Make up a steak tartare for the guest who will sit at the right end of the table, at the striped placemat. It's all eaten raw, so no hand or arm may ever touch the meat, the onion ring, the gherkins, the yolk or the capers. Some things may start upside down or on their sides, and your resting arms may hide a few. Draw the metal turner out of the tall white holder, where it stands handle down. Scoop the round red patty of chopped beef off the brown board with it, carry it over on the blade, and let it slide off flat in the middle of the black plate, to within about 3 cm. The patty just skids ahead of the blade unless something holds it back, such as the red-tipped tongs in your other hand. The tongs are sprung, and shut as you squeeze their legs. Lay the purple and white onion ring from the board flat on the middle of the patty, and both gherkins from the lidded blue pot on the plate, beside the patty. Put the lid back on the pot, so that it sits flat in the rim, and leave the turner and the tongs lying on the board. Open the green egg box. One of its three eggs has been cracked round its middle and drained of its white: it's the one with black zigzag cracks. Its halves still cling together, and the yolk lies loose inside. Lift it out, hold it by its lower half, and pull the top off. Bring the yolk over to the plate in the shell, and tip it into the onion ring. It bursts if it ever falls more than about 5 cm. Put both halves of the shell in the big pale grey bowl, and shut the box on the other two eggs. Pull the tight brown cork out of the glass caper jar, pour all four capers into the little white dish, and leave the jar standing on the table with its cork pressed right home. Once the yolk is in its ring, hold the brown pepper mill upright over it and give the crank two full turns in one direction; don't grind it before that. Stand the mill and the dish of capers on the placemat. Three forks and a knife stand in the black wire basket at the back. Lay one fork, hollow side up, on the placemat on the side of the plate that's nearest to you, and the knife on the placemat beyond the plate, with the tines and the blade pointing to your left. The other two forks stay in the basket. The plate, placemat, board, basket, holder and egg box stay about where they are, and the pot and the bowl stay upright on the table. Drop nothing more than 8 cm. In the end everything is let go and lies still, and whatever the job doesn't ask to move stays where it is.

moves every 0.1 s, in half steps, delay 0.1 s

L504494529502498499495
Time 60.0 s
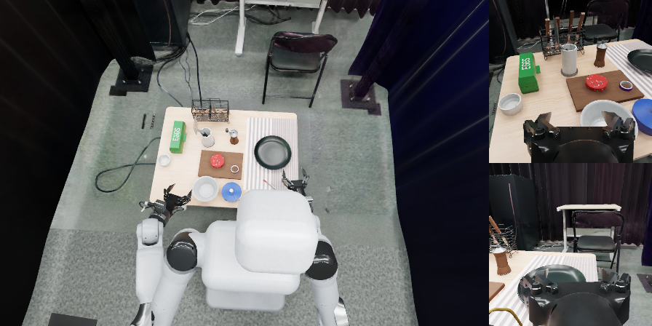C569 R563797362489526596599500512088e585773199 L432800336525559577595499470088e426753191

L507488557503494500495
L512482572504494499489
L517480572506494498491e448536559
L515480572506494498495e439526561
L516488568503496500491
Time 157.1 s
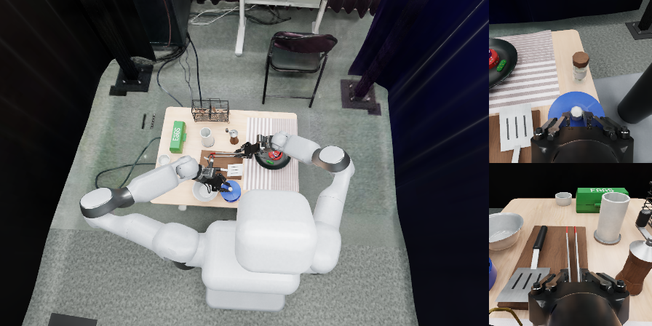C569 R486826386418558499499499600019e593723335 L488815334559580488482499402022e378721290

R498512504
R500508503
R500508503
R498512501
R498512501
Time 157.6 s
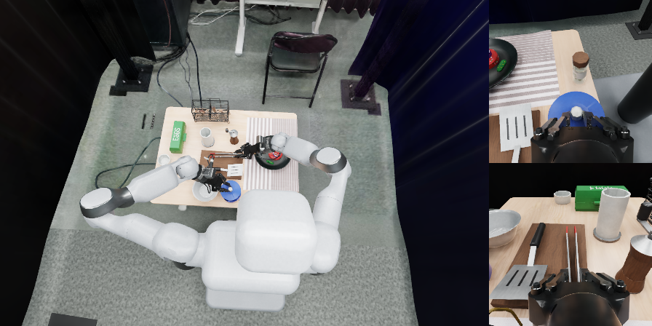C569 R486830387418557500499499600019e591727335 L488815334559580488482499402022e378721290

R500512500
R500512500e503520495
R501506502e503518495
hold
R501502502500500500533
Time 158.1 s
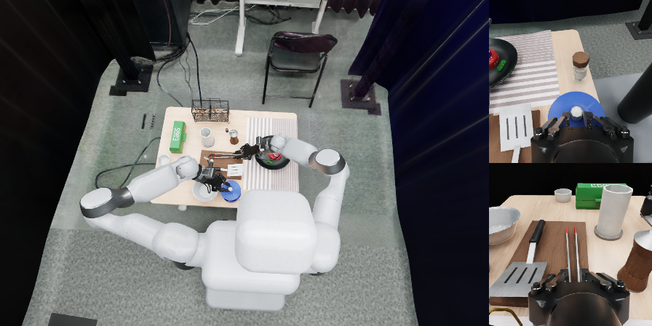C569 R485832387418557500499499600019e591730334 L488815334559580488482499402022e378721290

R501502502500500500533
R501502502500500500522
R500500500500500500506
hold
hold
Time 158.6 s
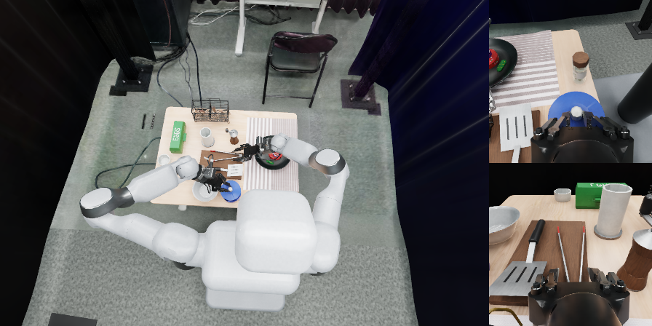C569 R485832387418557500499499600051e591730334 L488815334559580488482499402022e378721291

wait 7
L500516500
L500528500
L497524497
L497520500
L498520501
L498520501
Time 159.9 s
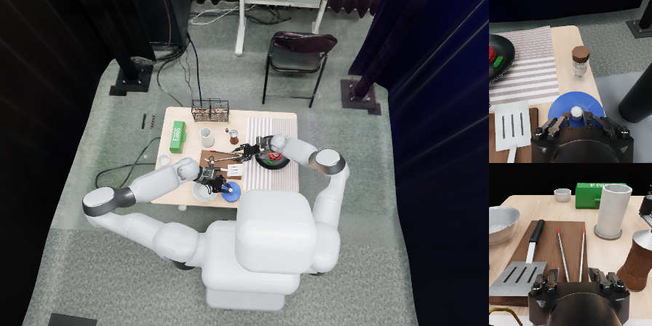C569 R486832387418557500499499600051e591730334 L488820334559580488481499402022e379723292

L498516501
L498512501
L499512498
L500512500
L498514501
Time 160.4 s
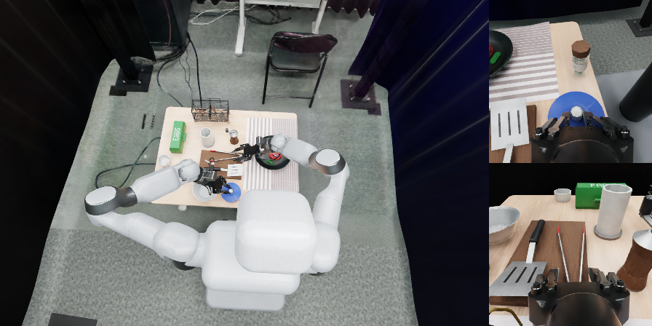C569 R486832387418557500499499600051e591730334 L488823334559580488481499402022e379724293

L498508501
L497504500
L497502500500498500523
L498502501500498500523
L497502500498500501519
